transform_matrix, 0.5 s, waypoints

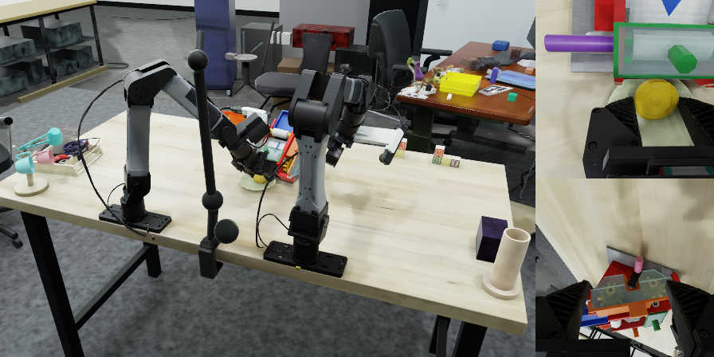R 374 -230 132, 46 29 -84, -89 16 -43, 93. L 326 -2 26, 62 -12 -78, -18 -98 1, 53. Camera -879 -484 740, 81 31 -49, 36 -93 0
right matrix: -0.011 -0.890 0.456 0.374 -0.945 0.158 0.287 -0.230 -0.328 -0.428 -0.842 0.132; gripper: 0.093
left matrix: 0.766 -0.177 0.619 0.326 -0.130 -0.984 -0.120 -0.002 0.630 0.012 -0.776 0.026; gripper: 0.053

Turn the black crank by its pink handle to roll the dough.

right matrix: -0.009 -0.889 0.457 0.374 -0.945 0.157 0.286 -0.230 -0.327 -0.429 -0.842 0.132
left matrix: 0.868 -0.177 0.465 0.319 -0.149 -0.984 -0.096 0.000 0.474 0.014 -0.880 0.032
